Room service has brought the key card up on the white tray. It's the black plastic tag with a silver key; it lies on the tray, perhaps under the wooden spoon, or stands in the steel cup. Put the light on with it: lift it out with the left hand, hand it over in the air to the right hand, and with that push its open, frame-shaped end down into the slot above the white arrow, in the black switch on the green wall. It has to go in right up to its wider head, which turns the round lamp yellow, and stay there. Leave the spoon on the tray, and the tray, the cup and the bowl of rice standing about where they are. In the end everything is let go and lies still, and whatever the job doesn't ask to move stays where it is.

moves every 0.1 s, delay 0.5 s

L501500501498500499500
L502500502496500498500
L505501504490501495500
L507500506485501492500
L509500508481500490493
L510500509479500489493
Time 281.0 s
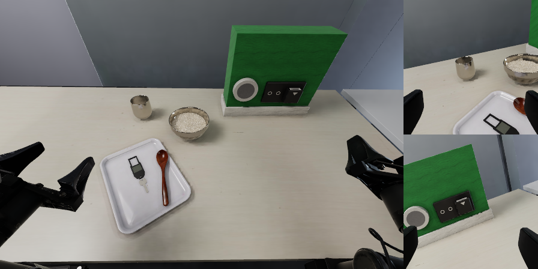C545 R583559303522500598592533479098 L436565302519511598597513480098

L511502510478499489493
L511503510478498488500
L512504511478497489495
L511504512478496489500
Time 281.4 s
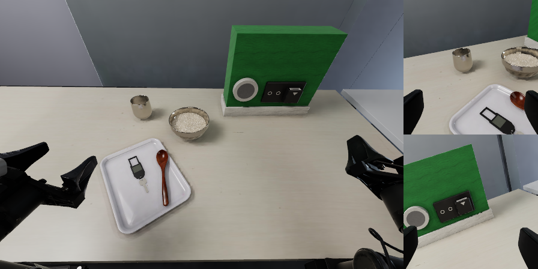C545 R583559303522500598592533479098 L436566303519519596597509479098

L511505512478494490495
L512507512478494492500
L510509513478493494495
L509509514478492495500
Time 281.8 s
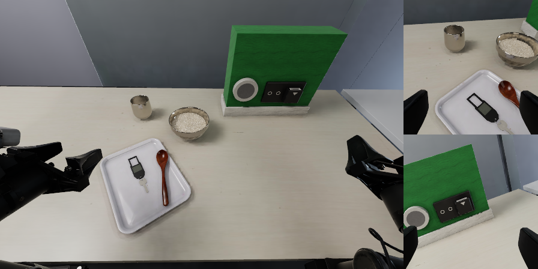C545 R583559303522500598592533479098 L439567306521541589598493481088

L510511514478491495495
L511512514478491495500
L510513514479490497500
L510514513479489498500
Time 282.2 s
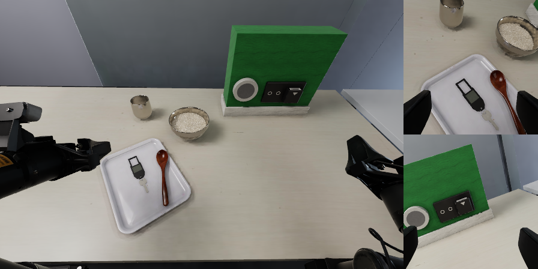C545 R583559303522500598592533479098 L442569310521558579597480489082

L510516513479488499494
L509517513479487500494
L509519513480487502494
L509520512481487503500
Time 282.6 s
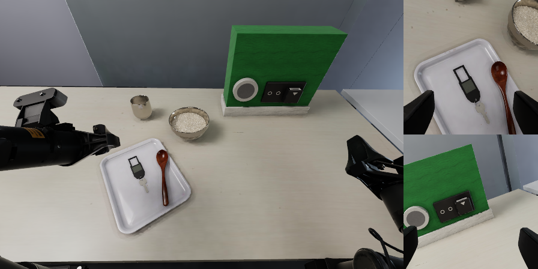C545 R583559303522500598592533479098 L445574315517576562596473506076

L508521511482487504495
L507519510484487504500
L506515507487490504500
L505513505490492504500
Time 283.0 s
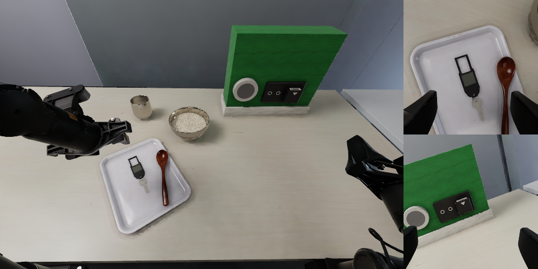C545 R583559303522500598592533479098 L447579320511589544594476525070

L504511504492493504500
L504510503493494503500
L504508503493495503500
L504507502494496503500
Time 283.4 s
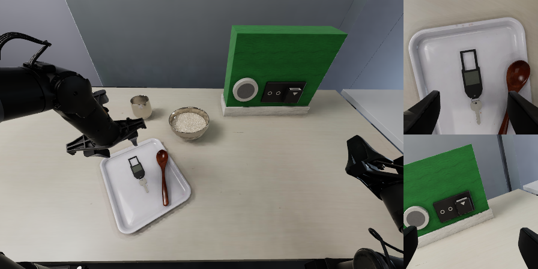C545 R583559303522500598592533479098 L449586323502596527590487542065

L504507502494496503495
L503508502495495503495
L503506501496496502500
L502503501497498502500
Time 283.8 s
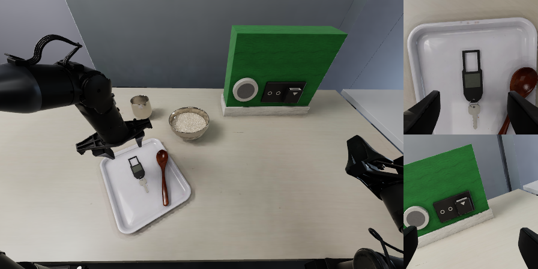C545 R583559303522500598592533479098 L450590325497598519587493549065

L502501500
L502500500
L502500499
L502500499
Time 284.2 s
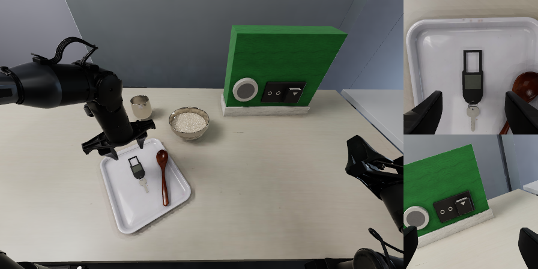C545 R583559303522500598592533479098 L451593326494599513584498554060

hold
hold
hold
hold
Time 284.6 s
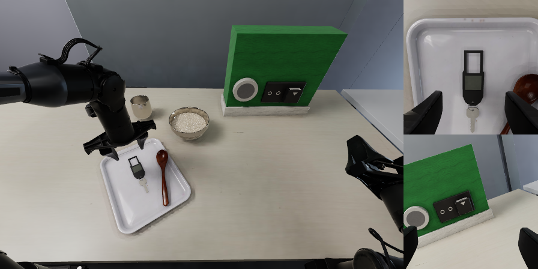C545 R583559303522500598592533479098 L451593326493599511583500555060

hold
L499504503
L498509505
L495520510501500500492
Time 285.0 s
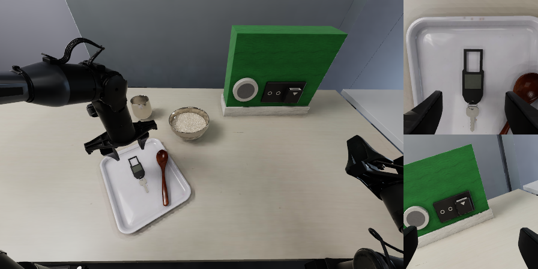C545 R583559303522500598592533479098 L451593326492599510583501555060

L493528513502501500492
L493524512502501500495
L493524510502501500494
L493522508502501500495
L493523507
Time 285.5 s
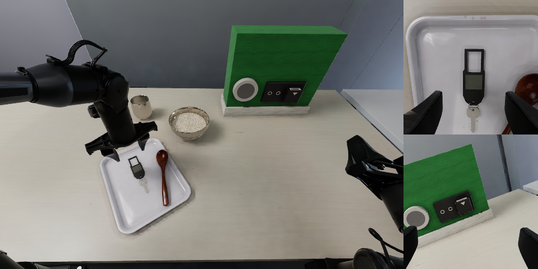C545 R583559303522500598592533479098 L451595326492599509583502555058

L494519506
L495516504
L495514502
L495513501
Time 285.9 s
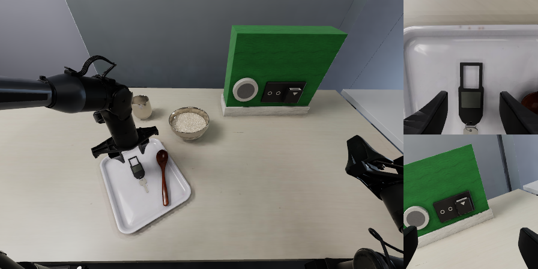C545 R583559303522500598592533479098 L450602329491599510583502555048

L495512501
L496511501
L496511500
L496509499
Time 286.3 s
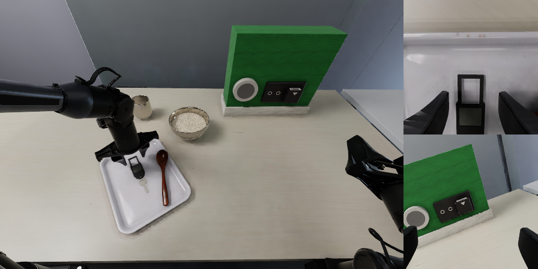C545 R583559303522500598592533479098 L449608331491599511583501555047

L496507499
L497507499
L497507499
L497507499
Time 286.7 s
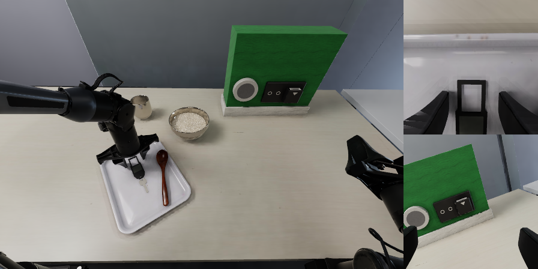C545 R583559303522500598592533479098 L448611331491599511584501555047

L497507499501500500460
L497507499501500500460
L498507500500500499467
L499505499500499499474
L499504499500499499474
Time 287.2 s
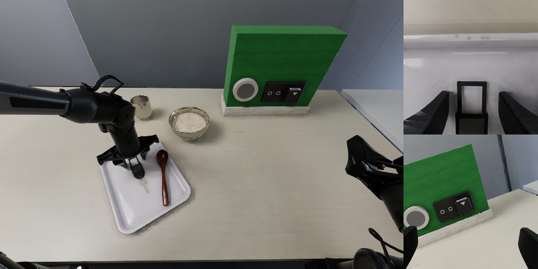C545 R583559303522500598592533479098 L448611331491599511584501555047

L499504499500499499474
L499504499
L499504499
L499505499
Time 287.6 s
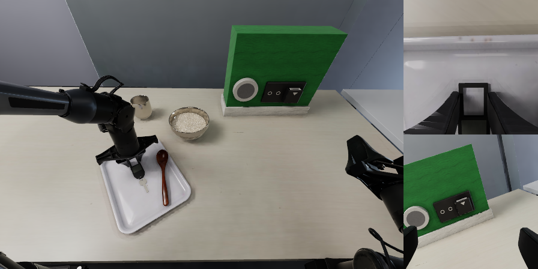C545 R583559303522500598592533479098 L447611331490599511584502554027

L499505499
L499504499
L499504499
L499504499
L499504499
L499504499
L499504499
L499504499
L499504499
L499504499
R501497501500500497500 L499500500
R502494502501501495500 L499497500
R505485504502502488494 L499483499
R508477506503503482494 L500469499
R508471507505504477492 L508461495498499495490
R506465508506503475495 L516458490497498491490
R500464510507501475493 L527470483494498486490
R494464511507499475495 L535481478492497483490
R493473508506498482500 L529488483493498486490
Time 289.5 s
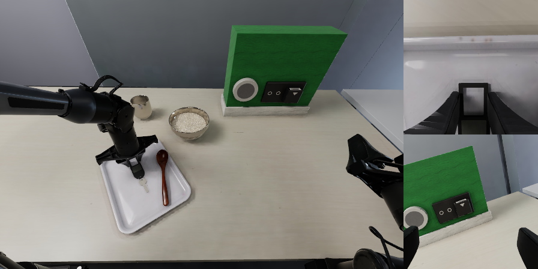C545 R583558303522500597593531479095 L447611331490599511584502554027

R487475508506495483495 L532488482494498485490
R480476510506493483495 L536487481493498483490
R482479509505493486500 L532488483494499485490
R477480508505491486500 L535487481493499484490
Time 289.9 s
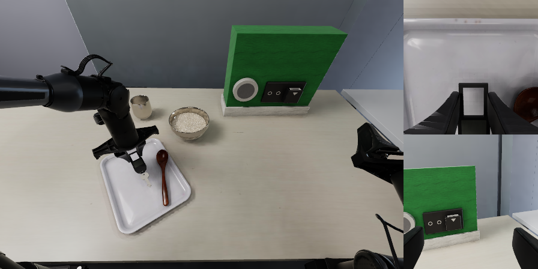C545 R585549306523489597597506477085 L453601328499600507582497557027

R471482509505488485500 L538485479493499483490
R475485508504490488500 L531486481494500486490
R471487507504488488493 L533484480494500484490
R467489506504486488493 L536482478493499482490
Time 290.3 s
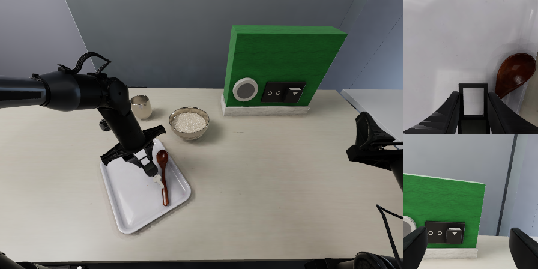C545 R582544309516481597598492482079 L460600324513599501579489561027

R472491505503488490500 L530483481494500485490
R470493503503486490500 L533479481493500483490
R466495502502484489500 L535476481493499482490
R471496502501486491500 L529479483494500485490
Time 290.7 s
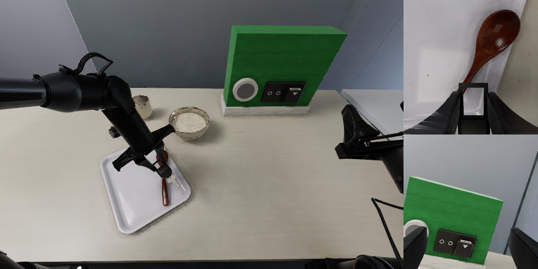C545 R573539311500476597597477494078 L472598319530595494574480565027

R468499500500484492494 L531475483494500483490
R465502498499481492494 L534472482493499481490
R472501498500485494500 L528475484495500484490
R469504496499483494500 L529471484495500482490
